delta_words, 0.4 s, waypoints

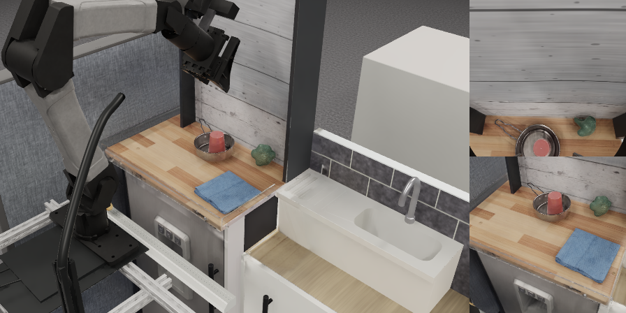R -36 537 1088, 49 68 55, 75 -1 -66, 55. Camera 730, 1 55 83, 100 -1 0

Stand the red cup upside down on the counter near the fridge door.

R left 6 down 94 away 10 tipnear 5 cw 1 tipleft 5 close 1
